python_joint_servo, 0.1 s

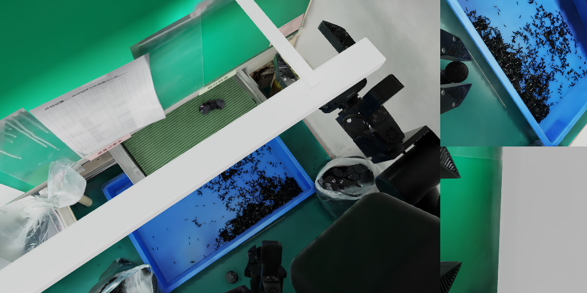R joints 24 -6 -3 -161 -5 32 0, 438 -223 610, 99 6 14, 5 -100 5, 103. L joints -13 42 -89 -119 54 23 56, 139 1 104, 43 -31 -85, -59 -81 0, 31. Camera 172 120 1214, 25 -17 -95, -56 -83 0
right.servo_j([0.416, -0.099, -0.054, -2.802, -0.080, 0.561, 0.008])
right.gripper.move(0.103)
left.servo_j([-0.231, 0.732, -1.554, -2.075, 0.947, 0.407, 0.986])
left.gripper.move(0.031)

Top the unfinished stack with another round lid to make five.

left.servo_j([-0.185, 0.681, -1.580, -1.912, 0.878, 0.317, 0.918])
left.gripper.move(0.025)
